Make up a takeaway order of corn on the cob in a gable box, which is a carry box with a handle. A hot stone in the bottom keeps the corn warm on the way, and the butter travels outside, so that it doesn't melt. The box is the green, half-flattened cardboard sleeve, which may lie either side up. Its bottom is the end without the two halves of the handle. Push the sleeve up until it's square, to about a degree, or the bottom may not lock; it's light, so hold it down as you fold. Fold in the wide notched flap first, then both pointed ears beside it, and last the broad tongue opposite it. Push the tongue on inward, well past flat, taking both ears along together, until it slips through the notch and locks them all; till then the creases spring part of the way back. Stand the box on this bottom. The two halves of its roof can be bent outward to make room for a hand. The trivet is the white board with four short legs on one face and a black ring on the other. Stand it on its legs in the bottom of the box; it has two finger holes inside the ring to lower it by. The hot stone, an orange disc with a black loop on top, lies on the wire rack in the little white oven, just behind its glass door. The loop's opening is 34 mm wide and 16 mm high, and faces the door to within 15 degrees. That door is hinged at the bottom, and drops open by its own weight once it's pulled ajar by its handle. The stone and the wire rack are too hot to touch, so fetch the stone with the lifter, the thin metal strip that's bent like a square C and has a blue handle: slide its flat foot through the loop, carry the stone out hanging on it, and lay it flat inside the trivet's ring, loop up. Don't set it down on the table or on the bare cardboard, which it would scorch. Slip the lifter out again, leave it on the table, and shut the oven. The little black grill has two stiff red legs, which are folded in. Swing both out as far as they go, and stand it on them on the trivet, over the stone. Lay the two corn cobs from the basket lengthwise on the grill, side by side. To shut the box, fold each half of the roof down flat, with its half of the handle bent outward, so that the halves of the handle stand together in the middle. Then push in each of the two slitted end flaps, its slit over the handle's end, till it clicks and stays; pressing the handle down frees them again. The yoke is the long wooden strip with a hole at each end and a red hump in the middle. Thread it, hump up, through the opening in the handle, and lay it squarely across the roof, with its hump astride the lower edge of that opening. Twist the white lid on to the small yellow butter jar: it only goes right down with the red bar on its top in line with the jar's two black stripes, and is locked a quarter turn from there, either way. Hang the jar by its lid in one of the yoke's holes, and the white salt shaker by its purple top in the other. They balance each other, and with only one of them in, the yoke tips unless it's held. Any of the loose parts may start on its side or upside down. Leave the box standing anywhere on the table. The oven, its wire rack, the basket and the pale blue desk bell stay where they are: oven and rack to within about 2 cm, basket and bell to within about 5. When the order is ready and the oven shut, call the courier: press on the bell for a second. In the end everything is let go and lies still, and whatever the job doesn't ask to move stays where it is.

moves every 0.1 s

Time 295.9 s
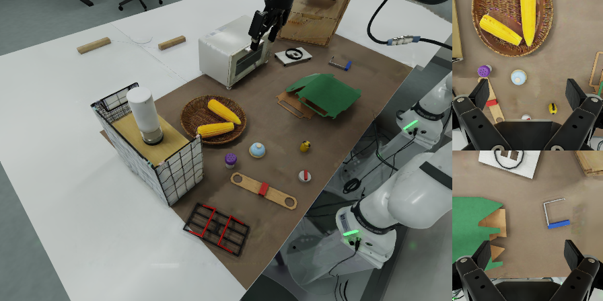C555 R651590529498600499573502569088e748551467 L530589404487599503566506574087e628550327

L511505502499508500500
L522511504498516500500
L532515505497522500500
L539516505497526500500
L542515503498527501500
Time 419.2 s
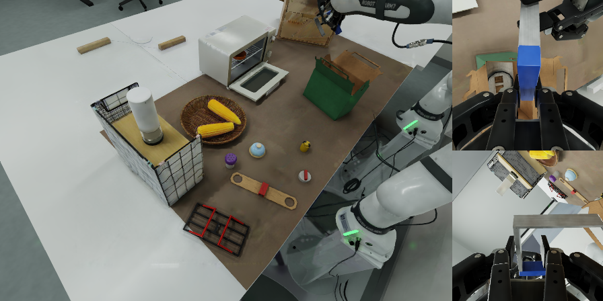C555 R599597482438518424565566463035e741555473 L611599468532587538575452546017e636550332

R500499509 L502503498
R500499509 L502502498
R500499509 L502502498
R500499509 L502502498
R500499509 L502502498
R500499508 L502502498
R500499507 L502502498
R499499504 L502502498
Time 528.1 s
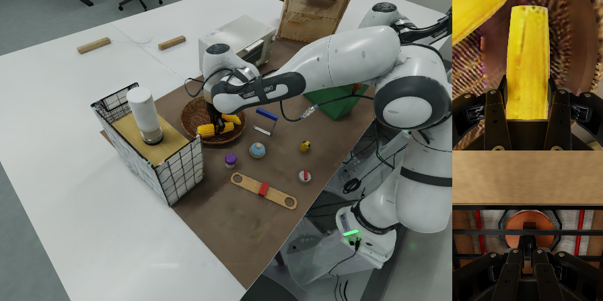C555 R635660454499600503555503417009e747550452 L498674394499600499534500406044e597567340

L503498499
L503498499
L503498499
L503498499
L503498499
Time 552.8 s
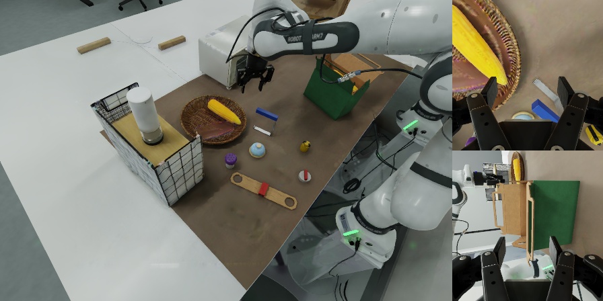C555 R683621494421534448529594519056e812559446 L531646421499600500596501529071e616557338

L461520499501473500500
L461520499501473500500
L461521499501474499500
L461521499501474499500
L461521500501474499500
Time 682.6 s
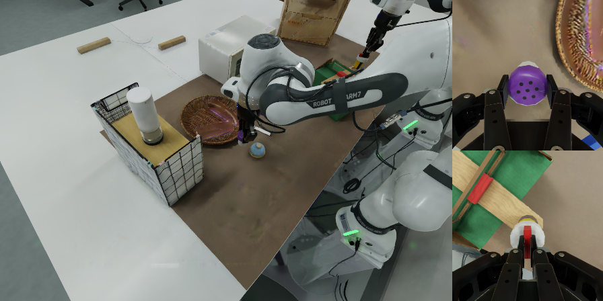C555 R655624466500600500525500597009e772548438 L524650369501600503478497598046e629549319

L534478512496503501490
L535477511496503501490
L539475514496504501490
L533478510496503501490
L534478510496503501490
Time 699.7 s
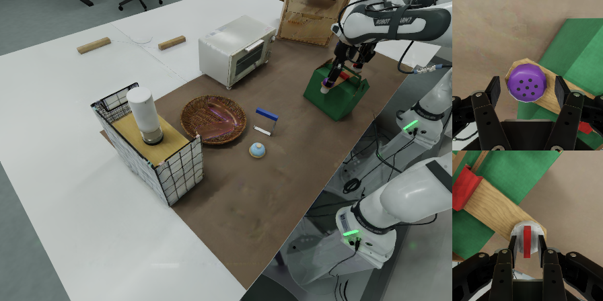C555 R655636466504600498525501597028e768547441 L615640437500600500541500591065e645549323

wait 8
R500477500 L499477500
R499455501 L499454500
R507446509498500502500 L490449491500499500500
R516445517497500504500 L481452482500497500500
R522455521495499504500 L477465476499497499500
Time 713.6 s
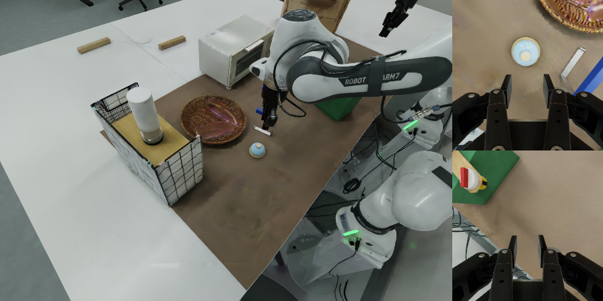C555 R689620504473591468515537592028e787550437 L541640375500600500503500600039e641548313

L502501498
L502501498
L502501499
L502500499
hold
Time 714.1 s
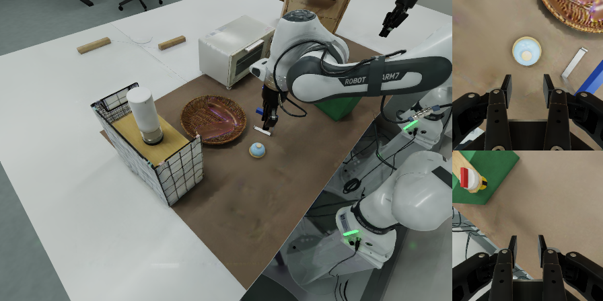C555 R689620504473591468515537592028e787550437 L541641375500600499502501600039e641548313

hold
hold
hold
hold
hold
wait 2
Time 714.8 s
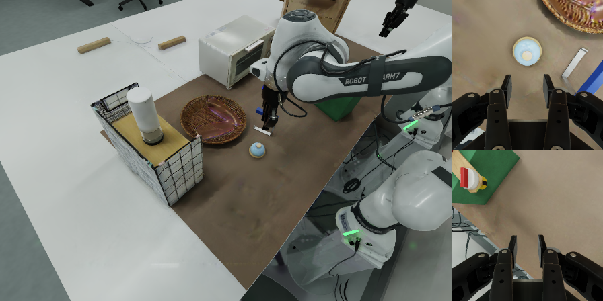C555 R689620504473591468515537592028e787550437 L541641374500600499502501600039e641548313

hold
hold
hold
hold
hold
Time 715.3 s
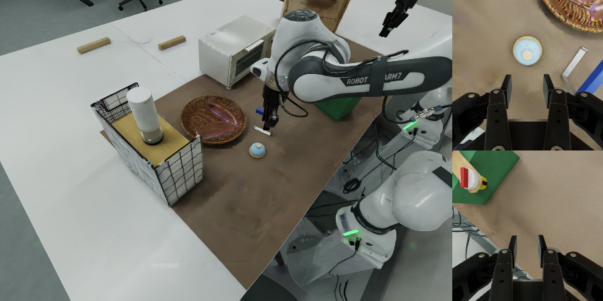C555 R689620504473591468515537592028e787550437 L542641374500600499502501600039e641548312

hold
hold
hold
hold
hold
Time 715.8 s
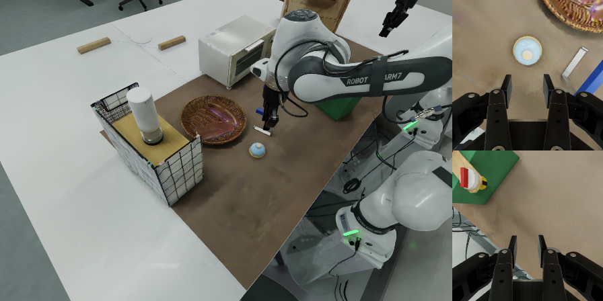C555 R689620504473591468515537592028e787550437 L542641374500600499502501600039e641548312

hold
hold
hold
hold
hold
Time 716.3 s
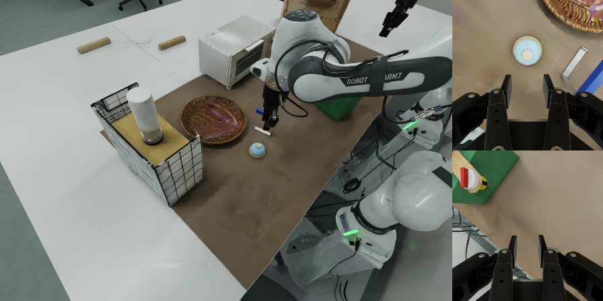C555 R689620504473591468515537592028e787550437 L542641374500600499502501600039e641548312

hold
hold
hold
hold
hold
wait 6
done
